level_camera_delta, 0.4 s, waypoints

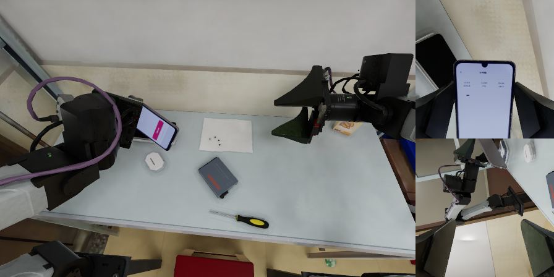R 147 336 259, -95 19 24, 16 98 -13, 87. L -205 390 318, -19 39 90, 45 -78 43, 75. Camera 560, -2 85 52, 100 3 0

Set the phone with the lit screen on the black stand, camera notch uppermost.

R552468469506504499501 L476489526500492523459
